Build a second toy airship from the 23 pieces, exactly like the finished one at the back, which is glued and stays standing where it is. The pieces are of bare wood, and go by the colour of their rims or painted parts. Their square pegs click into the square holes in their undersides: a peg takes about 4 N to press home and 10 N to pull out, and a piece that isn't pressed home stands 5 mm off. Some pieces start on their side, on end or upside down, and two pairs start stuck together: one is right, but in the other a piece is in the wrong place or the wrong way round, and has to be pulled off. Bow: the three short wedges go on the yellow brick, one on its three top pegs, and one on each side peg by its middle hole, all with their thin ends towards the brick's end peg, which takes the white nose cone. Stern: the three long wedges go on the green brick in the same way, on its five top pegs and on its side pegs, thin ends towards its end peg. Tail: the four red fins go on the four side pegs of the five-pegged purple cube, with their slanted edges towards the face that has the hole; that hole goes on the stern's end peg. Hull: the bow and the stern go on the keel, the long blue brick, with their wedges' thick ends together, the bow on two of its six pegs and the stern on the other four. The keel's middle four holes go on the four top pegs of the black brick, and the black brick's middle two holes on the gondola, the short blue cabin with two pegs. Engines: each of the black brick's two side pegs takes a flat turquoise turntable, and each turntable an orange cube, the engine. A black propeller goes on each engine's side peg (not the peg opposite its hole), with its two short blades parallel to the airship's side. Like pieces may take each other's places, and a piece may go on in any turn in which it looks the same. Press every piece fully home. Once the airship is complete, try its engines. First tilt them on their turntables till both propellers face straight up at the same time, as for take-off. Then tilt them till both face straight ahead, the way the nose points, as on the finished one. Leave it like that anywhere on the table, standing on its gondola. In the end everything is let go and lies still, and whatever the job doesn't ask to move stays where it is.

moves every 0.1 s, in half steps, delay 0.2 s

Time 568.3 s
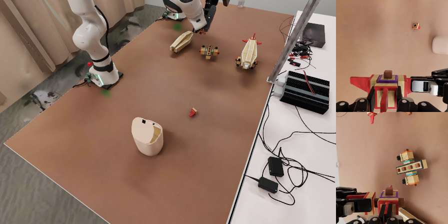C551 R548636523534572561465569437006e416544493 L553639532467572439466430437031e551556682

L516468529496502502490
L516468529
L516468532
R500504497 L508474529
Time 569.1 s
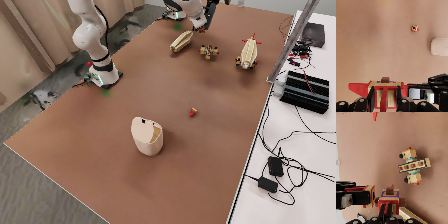C551 R548635525533572561466570437006e416544493 L556637533468571438467430437031e551556682

R500504490 L489496514
R498504496 L489498514
R497504500 L489500512
R498504503 L489500512
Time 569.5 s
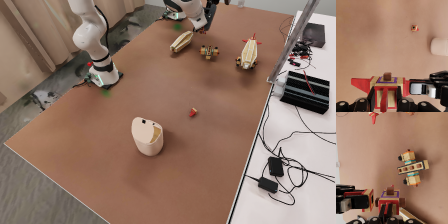C551 R548635523534572561465570437006e416544493 L555637533467571438467430437031e551556682

R498504503 L490498510
R499504502 L493498510
R499504502 L496496509
L496496509
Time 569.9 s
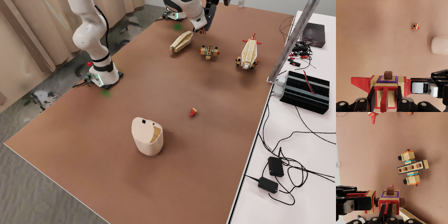C551 R548635523534572561465570437006e416544493 L554638532467571438467430437031e551556682

L497494508
L497494508
L497494508
L498494506
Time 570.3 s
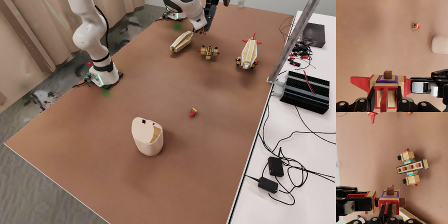C551 R548636523534572561465569437006e416544493 L554639532466571439467430437031e551556682

L498494506
L498494506
L498494506
L498494503
L498496503
L498496503
L496498505
L496498502
L496500502
